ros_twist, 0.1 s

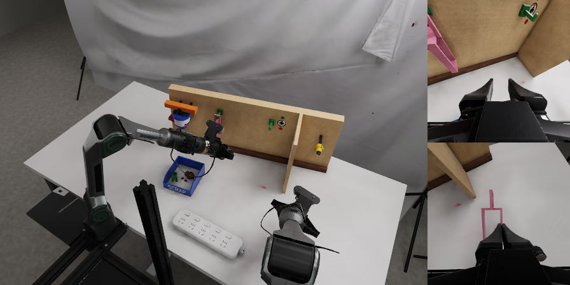R 321 -248 99, 56 1 -83, -16 -98 -12, 2. L 432 76 138, 71 -32 -63, -24 -95 22, 31. Camera -314 -331 1018, 60 38 -70, 53 -85 0

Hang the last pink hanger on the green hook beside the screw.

right_twist: {linear: {x: 0.118, y: 0.141, z: 0.101}, angular: {x: -0.03, y: -0.62, z: 0.83}}
right_gripper: {position: 0.000}
left_twist: {linear: {x: -0.099, y: -0.162, z: 0.048}, angular: {x: -0.66, y: -0.09, z: -0.74}}
left_gripper: {position: 0.032}
